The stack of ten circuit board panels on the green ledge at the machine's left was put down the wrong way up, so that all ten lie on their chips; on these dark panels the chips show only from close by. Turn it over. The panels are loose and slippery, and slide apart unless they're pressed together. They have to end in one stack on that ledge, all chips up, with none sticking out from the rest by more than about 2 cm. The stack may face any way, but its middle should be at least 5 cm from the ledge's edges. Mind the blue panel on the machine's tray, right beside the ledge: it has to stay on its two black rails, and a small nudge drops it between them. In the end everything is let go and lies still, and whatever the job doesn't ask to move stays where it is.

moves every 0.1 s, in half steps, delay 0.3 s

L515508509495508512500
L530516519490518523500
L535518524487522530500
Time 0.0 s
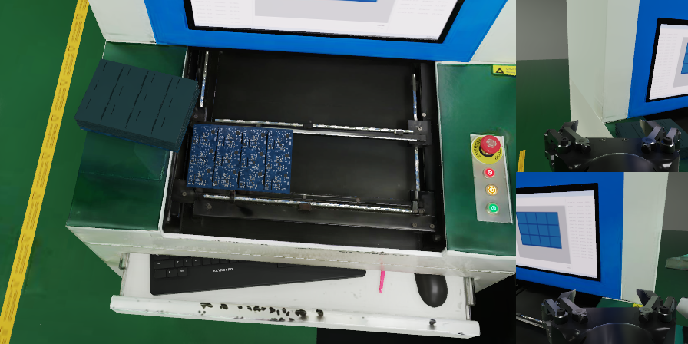C568 R609689347467525591594502534088e624702194 L386692356540528587591497459088e357700205

L531522525487520530500
L531522523487520530500
L531524523487520530500
L529522523487520530500
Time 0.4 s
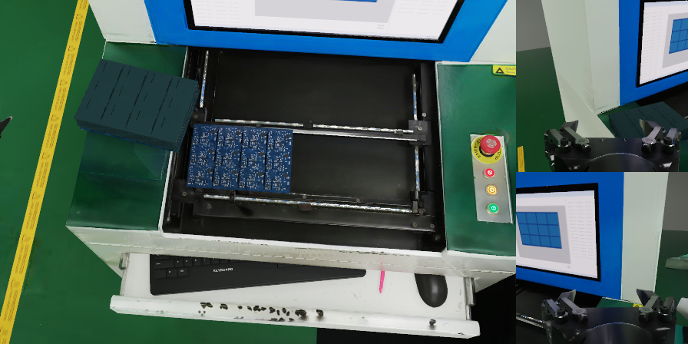C568 R609689347467525591594502534088e624702194 L392694359545540580585508448088e354689211

L529524523487520530500
L528522522487520528500
L528524522487520528500
L524524523487520530500
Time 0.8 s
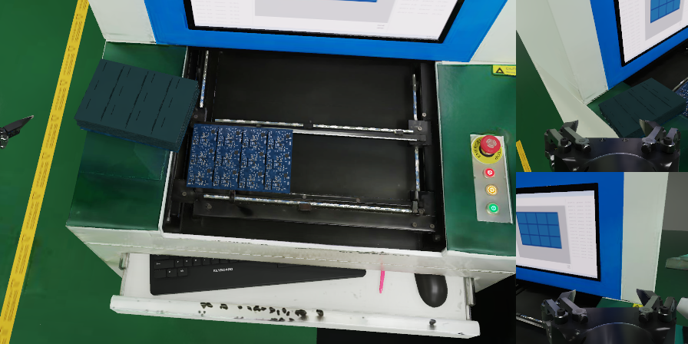C568 R609689347467525591594502534088e624702194 L398697363546554570575519436088e353673221

L524524521487522530500
L524524521487520530500
L524524523487520530500
L526524520487520530500
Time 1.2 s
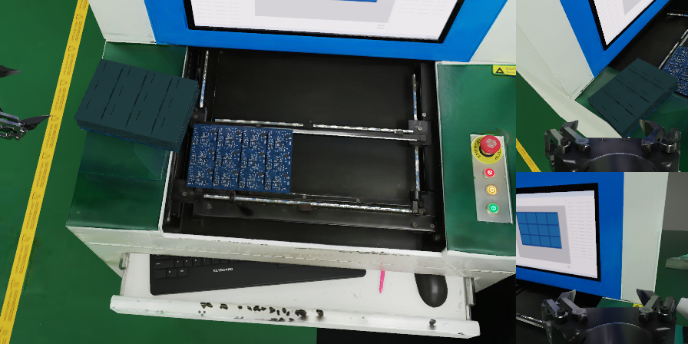C568 R609689347467525591594502534088e624702194 L406702367543571556557528422088e358655236

L522522521487520530500
L524522521487520530500
L522522521487520530500
L522524519487520530500
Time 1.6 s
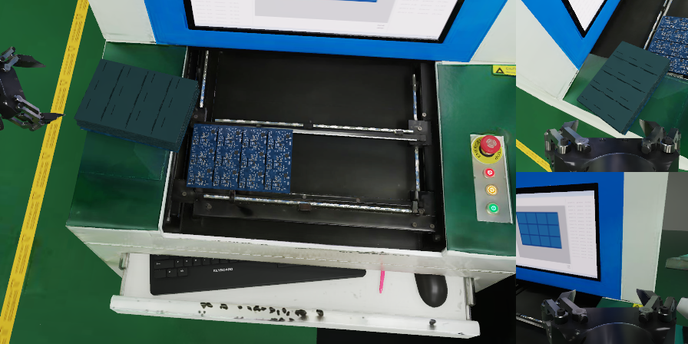C568 R609689347467525591594502534088e624702194 L412706371534583543537530412088e367642250

L520522520489520530500
L512514513494512518500
L509512512494510516500
L507514511492512519500
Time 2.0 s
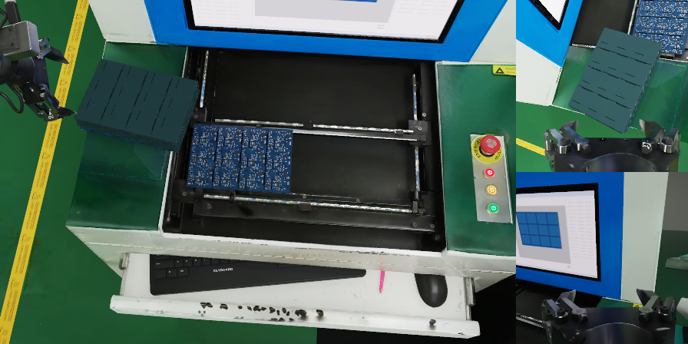C568 R609689347467525591594502534088e624702194 L417710374521593531517528406088e380634263

L518514512492514519500
L506510509496506509500
L502508508496504509500
L503508505495506512500e536488520
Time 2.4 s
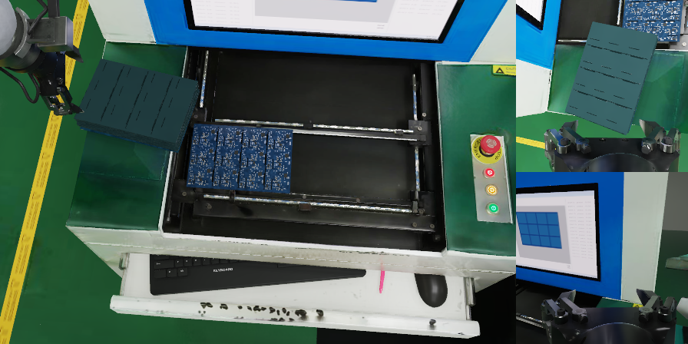C568 R609689347467525591594502534088e624702194 L420713376511596525505525403088e389631270

L510508508495510512500
L506510507495508512500
L504510509495508512500
L503506505498504507500
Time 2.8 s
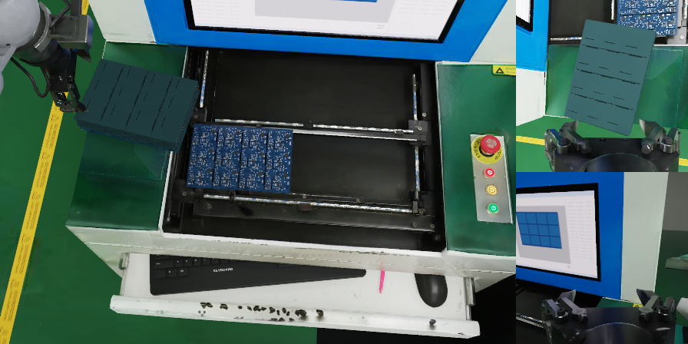C568 R609689347467525591594502534088e624702194 L422714378506597522499522403088e394630274

L499502504
L496500501
hold
hold
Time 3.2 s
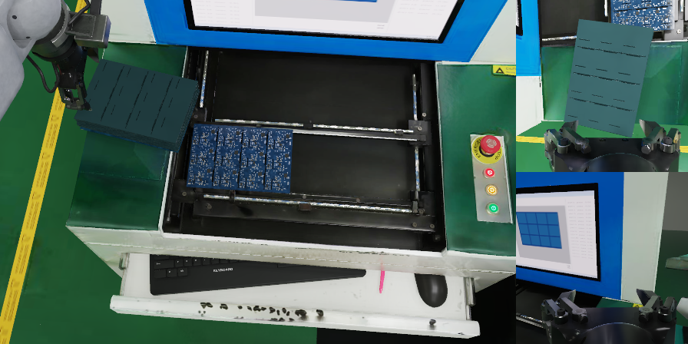C568 R609689347467525591594502534088e624702194 L423716379501598519492519402088e400629278

L526504495499502502500
L556506492
L572506490
L574506489497506505500
L574508489496508507500e556484518
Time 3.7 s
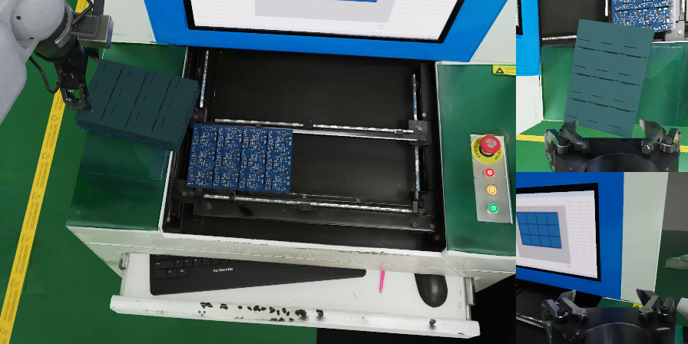C568 R609689347467525591594502534088e624702194 L426716378500598519493519402088e402629279

L574510489496508507500
L562514490495508512500
L565516489491510513500
L568516491491510513500
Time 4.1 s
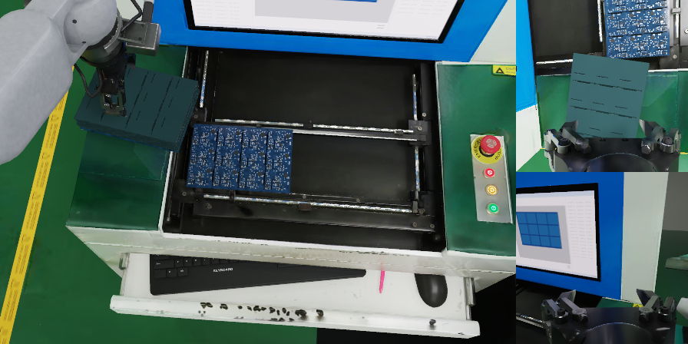C568 R609689347467525591594502534088e624702194 L441718376497599517488516402088e410627282

L564518494493510512500
L564524494491512515500
L562528492491512515500
L548544496494508508500
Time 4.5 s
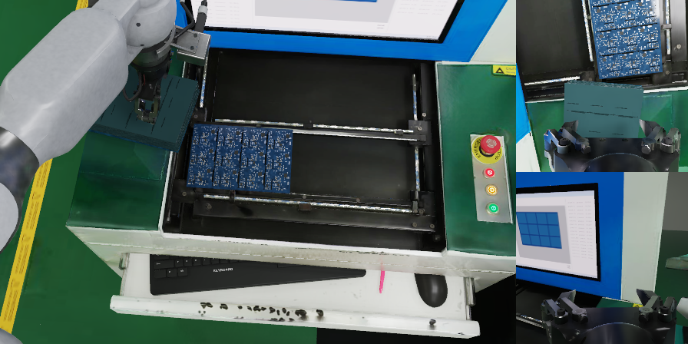C568 R609689347467525591594502534088e624702194 L453721374490599512481509402088e423627286

L533560500497504503500
L518550499
L508544498
L500548500
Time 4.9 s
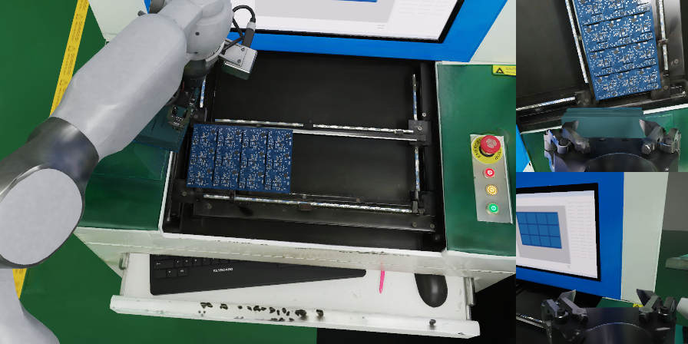C568 R609689347467525591594502534088e624702194 L464728373483598508474503403088e434631291

L499538496
L495528497e488522511
L493522504e484522510
L496522499
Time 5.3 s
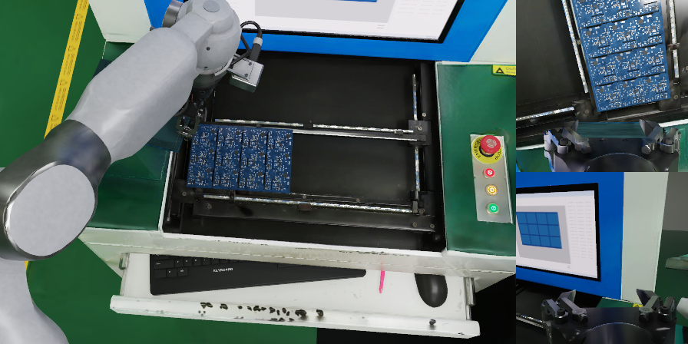C568 R609689347467525591594502534088e624702194 L466737373483598507474503404088e435635293

L494512500
L488504503500498500500
L485502506
L484502508500496500500
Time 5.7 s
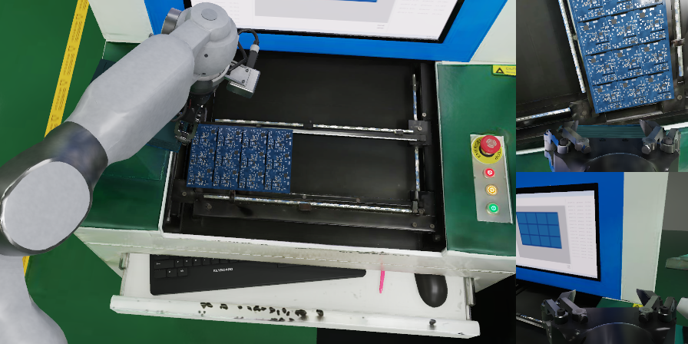C568 R609689347467525591594502534088e624702194 L464741373482598507474502404088e433638295

L478500510501494502500
L478502510501494502500
L474502511501494502500e487514505
L479504507e487514505
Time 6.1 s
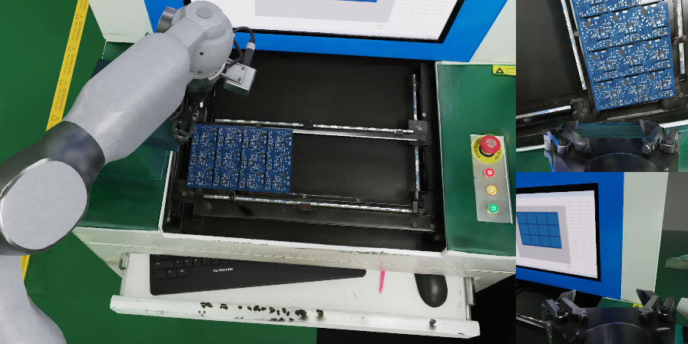C568 R609689347467525591594502534088e624702194 L463741374483598507475502403088e432638295

L483504506500494500500
L485504506
L487508505
L488510503
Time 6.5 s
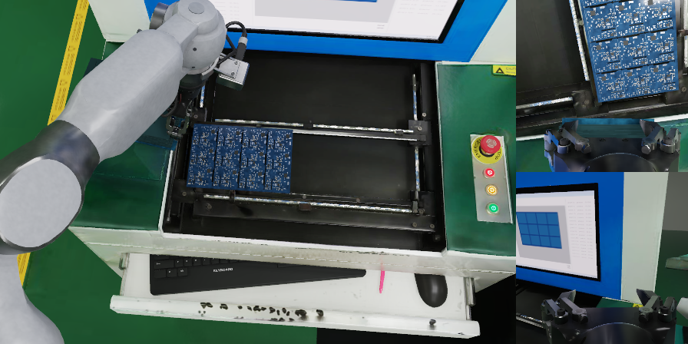C568 R609689347467525591594502534088e624702194 L460741375482598507478503403089e431640295

L490510501
L490508501
L492508500
L492510500
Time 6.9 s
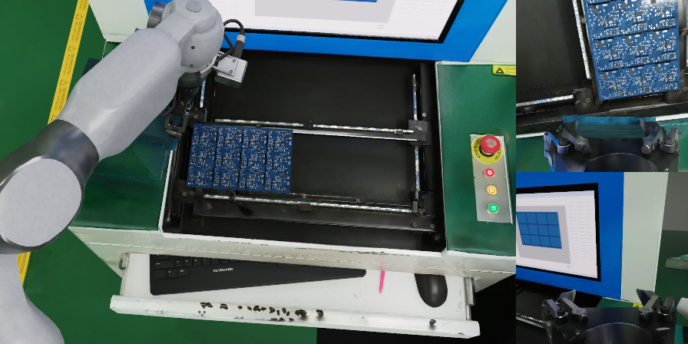C568 R609689347467525591594502534088e624702194 L459741376482598506479503402089e431640295

L492510500
L492508500
L492508500
L492508500
L492508500
L492508500
L492508500
L492508500
L492508500
L498506499
L505502497499500502500
L511498493498504501500
L518494489498506501500
L516498490
L514504490500504500500
L507508494
L501508498
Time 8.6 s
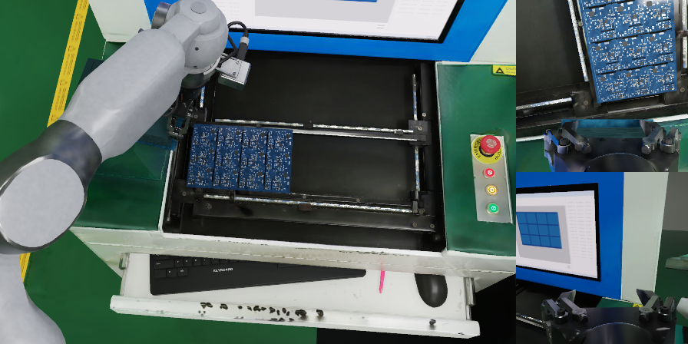C568 R609689347467525591594502534088e624702194 L460740374481598506477502403089e431640295

L493504504
L489502505500498500500
L487500505
L484500508500494500500
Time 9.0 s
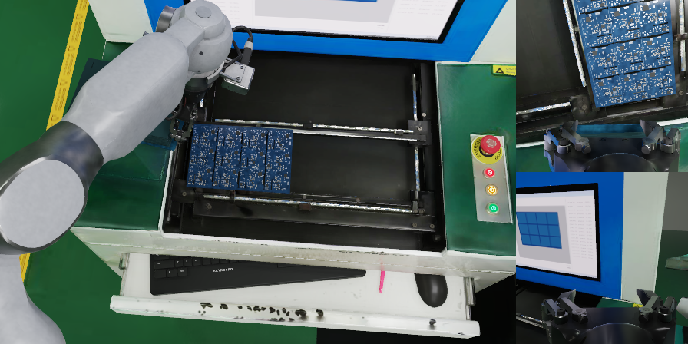C568 R609689347467525591594502534088e624702194 L461741374481598506476502403089e431640295

L482500509
L480502509
L485504506
L486506504
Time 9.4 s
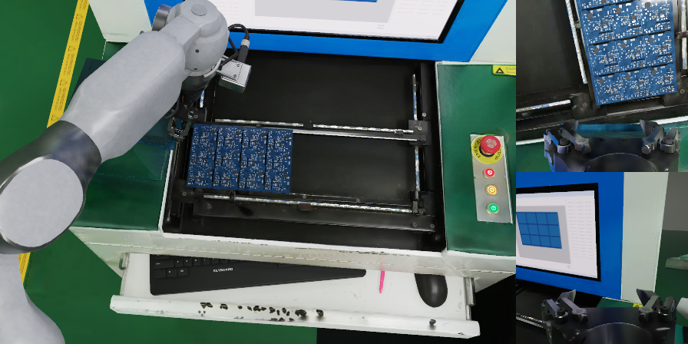C568 R609689347467525591594502534088e624702194 L460741374482598506477502403089e431640295

L490508501
L490508501
L490506501
L490506501
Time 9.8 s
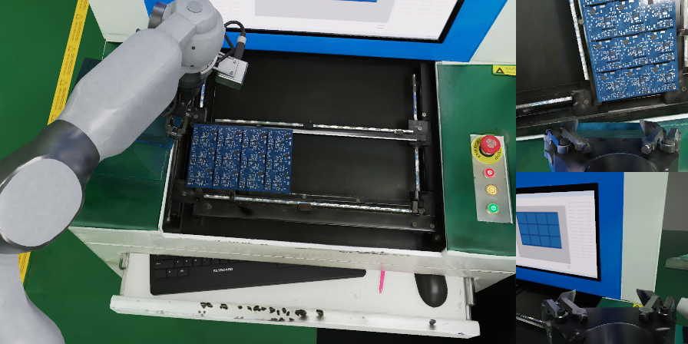C568 R609689347467525591594502534088e624702194 L459741375482598506478502402089e431640296

L490506501
L490506501
L490508501
L490506501
L490506501
L490506501
L490506501
L490506501
L490506501
L498502501
L504498499
L508500498
L510500499
L508504500
L504508499
L502506499
L502504499
